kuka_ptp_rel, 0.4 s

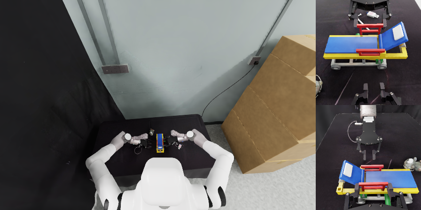R joints 64 41 -94 -65 57 -18 50, 459 -59 93, 5 91 -41, 100 -5 3, 57. L joints -76 38 112 -64 -55 -11 -50, 460 85 49, -1 -77 -64, -100 1 0, 24. Camera -58 14 1181, 67 -3 -74, -7 -100 -3

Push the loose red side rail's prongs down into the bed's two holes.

R: PTP_REL {A1 -0.27, A2 -0.44, A3 -0.03, A4 0.74, A5 -0.05, A6 -0.36, A7 0.04}
R: GRIP(45.4)
L: GRIP(23.6)
